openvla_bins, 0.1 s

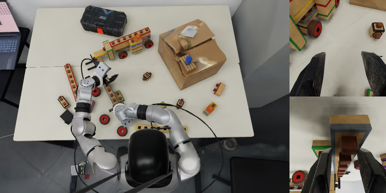R -139 49 1041, -25 -13 96, -86 48 -16, 31. L -157 -120 1014, 61 -43 66, 72 66 -23, 47. Camera 1034, -1 -32 -95

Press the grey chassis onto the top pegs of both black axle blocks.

128 128 128 127 128 127 0 128 128 128 128 128 128 151
